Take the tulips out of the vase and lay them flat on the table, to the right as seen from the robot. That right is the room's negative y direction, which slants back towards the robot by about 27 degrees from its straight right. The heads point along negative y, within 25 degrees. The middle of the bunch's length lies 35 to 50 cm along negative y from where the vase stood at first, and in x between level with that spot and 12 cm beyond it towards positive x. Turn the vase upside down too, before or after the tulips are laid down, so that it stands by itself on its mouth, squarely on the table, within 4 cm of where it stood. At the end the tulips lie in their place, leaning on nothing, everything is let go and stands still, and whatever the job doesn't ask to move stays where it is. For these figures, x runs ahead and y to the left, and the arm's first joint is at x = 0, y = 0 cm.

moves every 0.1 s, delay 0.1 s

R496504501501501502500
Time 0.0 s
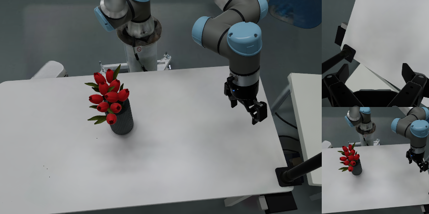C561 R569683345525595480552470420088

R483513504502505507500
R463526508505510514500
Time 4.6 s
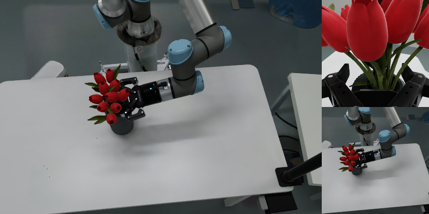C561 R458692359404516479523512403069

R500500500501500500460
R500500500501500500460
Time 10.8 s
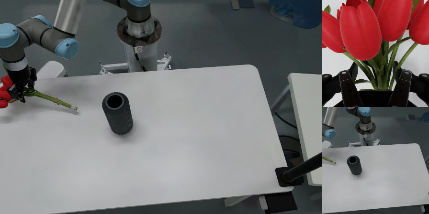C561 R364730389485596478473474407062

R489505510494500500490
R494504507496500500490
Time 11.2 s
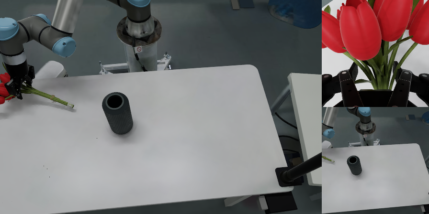C561 R361731391485595472473469409062

hold
hold
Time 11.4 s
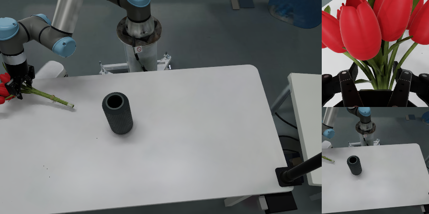C561 R361731391485595472473469409062

hold
R500505500
R500508500
R500511500
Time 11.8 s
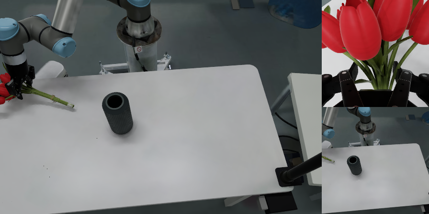C561 R361732391485595472473469409062

R500511500
R500510500
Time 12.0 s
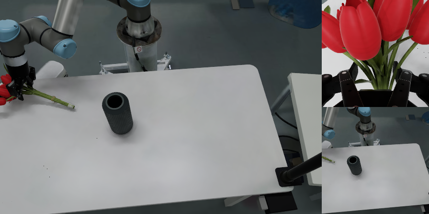C561 R361734391485595472473469409061

R500507500
R500505501
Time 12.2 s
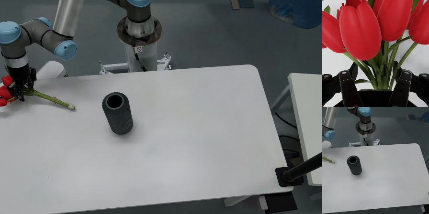C561 R361735391485595472473469409061

R500504501
R500503500
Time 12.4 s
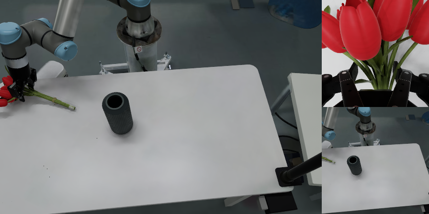C561 R361736391485595472473469409061

R500502500
R500502500500500500525
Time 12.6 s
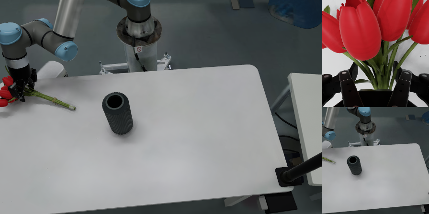C561 R361736391485595472473469409061

R500501500500500500525
R500501500500500500526
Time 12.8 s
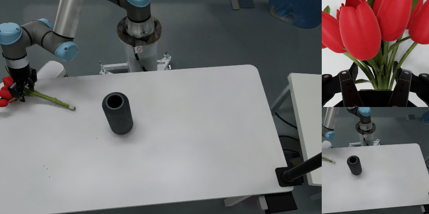C561 R361737391485595472473469409068

R500501500500500500519
R500500500500500500505
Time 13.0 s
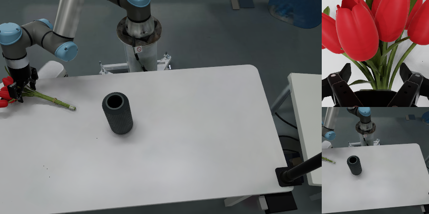C561 R361737391485595472473469409087

hold
hold
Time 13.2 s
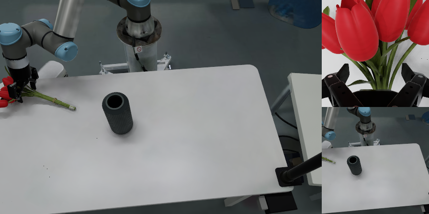C561 R361737391485595472473469409087

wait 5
R501493501
R501485502
R502469504
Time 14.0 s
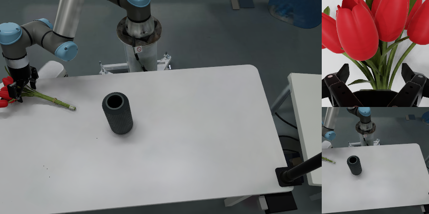C561 R361735391485595472473469409087

R503459506
R503449507
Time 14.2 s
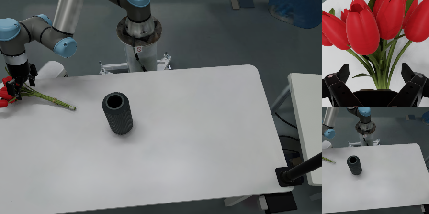C561 R362728393485595472473469409087

R503447507
R503452506
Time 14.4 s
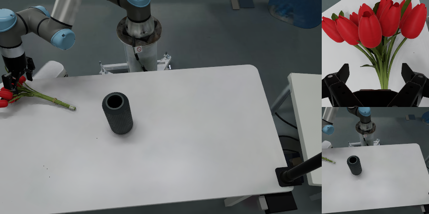C561 R362719394485595472473469409087

R503459505
R501477502
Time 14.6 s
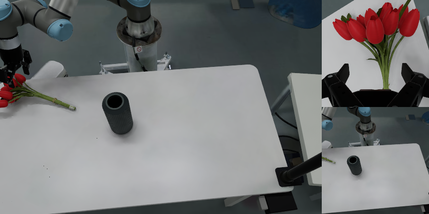C561 R363711395485595472473469409087

R500489500
hold
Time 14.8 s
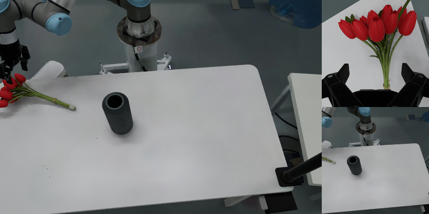C561 R363708395485595472473469409087

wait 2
R501502499501499499500
R503505497502497498500
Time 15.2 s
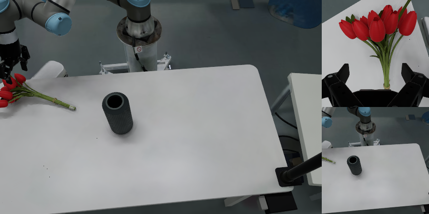C561 R363708395485595472473469409087

R508509493504495496500
R513514490505492493500
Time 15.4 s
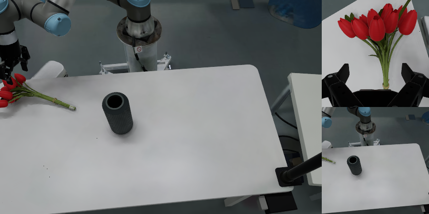C561 R364710395488596474475471407087

R519518487507489491500
R523522485509487488500
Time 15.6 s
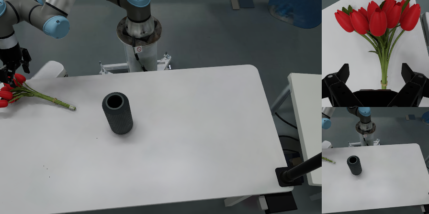C561 R367713393495597477480476405087

R529523484510485487500
R533524483511484484500
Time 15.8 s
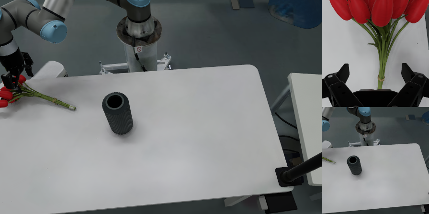C561 R372717390504599484487484402087

R538524484510482482500
R541523484511482480500
